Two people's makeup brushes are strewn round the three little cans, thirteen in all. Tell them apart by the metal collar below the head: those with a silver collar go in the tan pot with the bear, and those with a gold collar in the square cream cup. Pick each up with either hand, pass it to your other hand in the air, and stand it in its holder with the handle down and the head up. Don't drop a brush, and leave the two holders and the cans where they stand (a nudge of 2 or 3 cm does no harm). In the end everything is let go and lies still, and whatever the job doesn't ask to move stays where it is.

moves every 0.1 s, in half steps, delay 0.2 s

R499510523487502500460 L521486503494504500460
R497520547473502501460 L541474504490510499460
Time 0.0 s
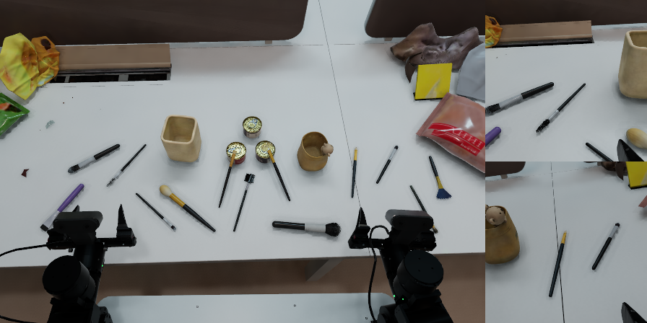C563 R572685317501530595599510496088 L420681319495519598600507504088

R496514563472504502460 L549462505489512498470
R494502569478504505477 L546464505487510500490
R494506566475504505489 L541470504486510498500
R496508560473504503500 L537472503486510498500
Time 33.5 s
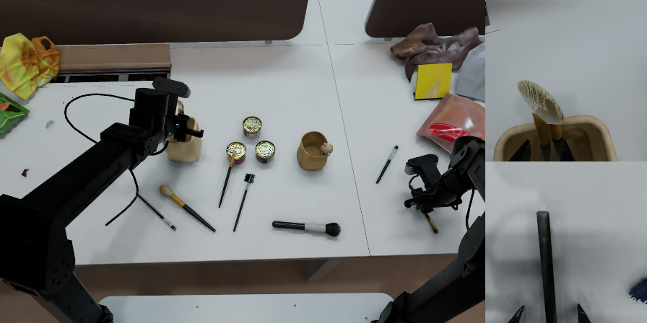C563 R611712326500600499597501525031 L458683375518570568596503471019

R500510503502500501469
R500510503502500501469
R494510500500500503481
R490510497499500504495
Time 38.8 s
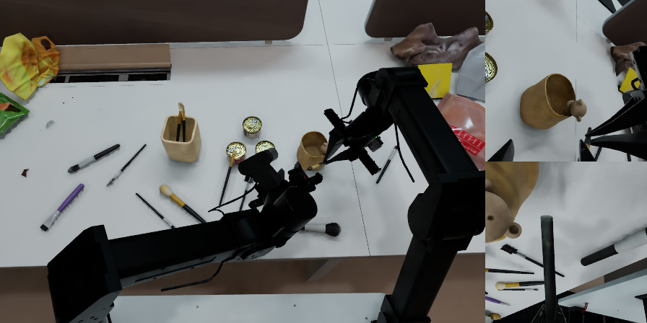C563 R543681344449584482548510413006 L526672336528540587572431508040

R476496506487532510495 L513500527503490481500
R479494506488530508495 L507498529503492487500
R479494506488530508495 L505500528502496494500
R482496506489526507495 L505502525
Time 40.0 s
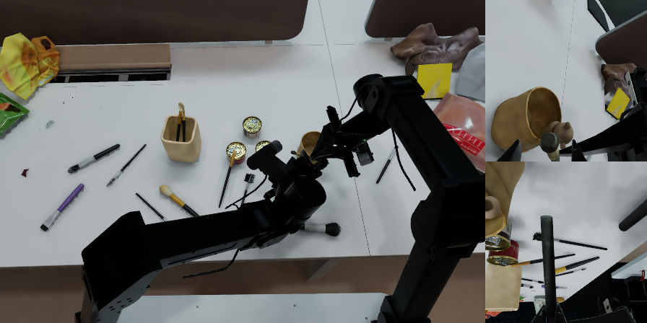C563 R536680346438578489516499401005 L530674345526535590563423511031

L502500507502500501469
L502496504500500500482
L497502503500500503494
L497502503500500503494
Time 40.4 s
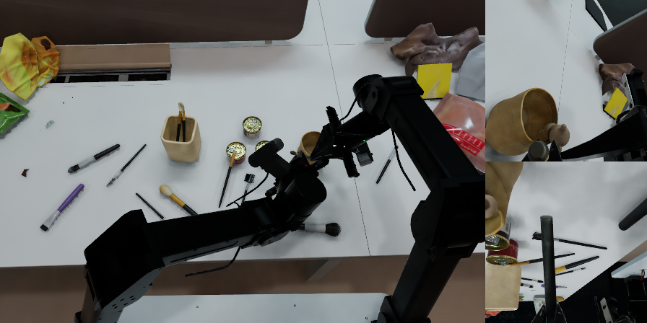C563 R536680346438577489516499401005 L531675346527535590563423511006

L497500503500500503494
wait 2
R500500500500500500519
R500500500500500500519
R519484503500500500515
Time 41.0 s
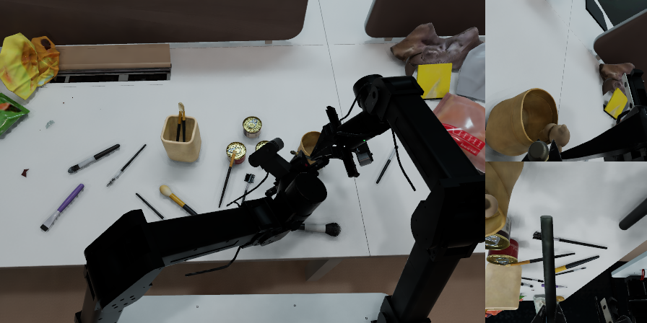C563 R536680346437577489516499401008 L531675347527535590564424511006

R537468506
R556470508505494494510 L479490503502504504494
R563486506508486488510 L454482505502506513494
R566506506511482484506 L438472508503508515494
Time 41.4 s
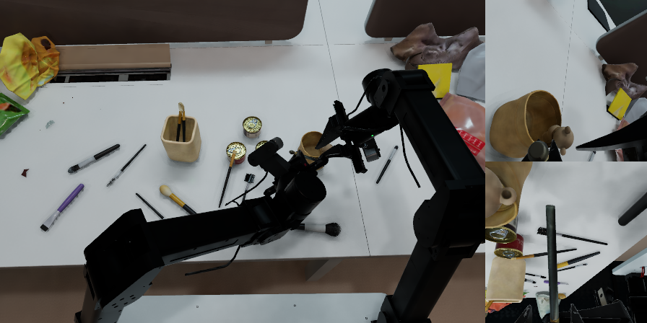C563 R540675347437577491515501401025 L530675347526536590565425511006

R570516507511482484500 L435468508504510517494
R570524510511482484500 L438476505503512518494
R567530510511480484500 L439478506502512520494
R567532510513480482500 L439476506502510520494
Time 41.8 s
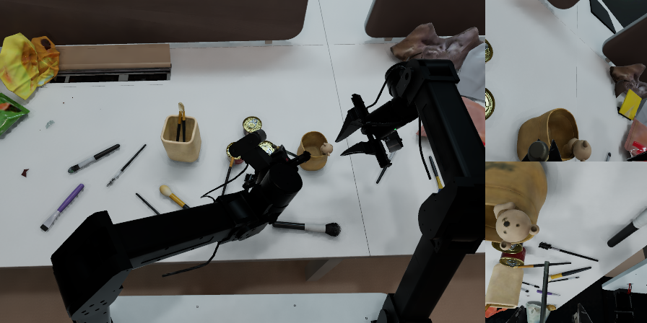C563 R554675350445583492525507403032 L517671348527537589574433506006

R567530510513482482500 L438478505502510520494
R569530512513482482500 L438480502502512520494
R569530515513482482500 L438480505502512520494
R569530515513480482500 L438480505502512520494
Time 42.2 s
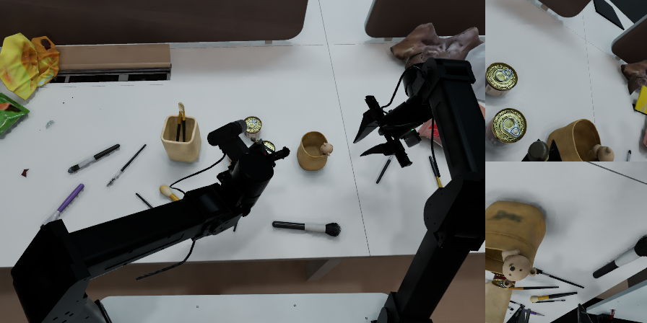C563 R564678351452588493534511407032 L506667350527540588581441502006

R569530515514480483500 L439482503502512520494
R565528513514480483500 L439482503500512521494
R562528514513482482500 L439482503500512521494
R555530510508480481500 L439482503502512523494
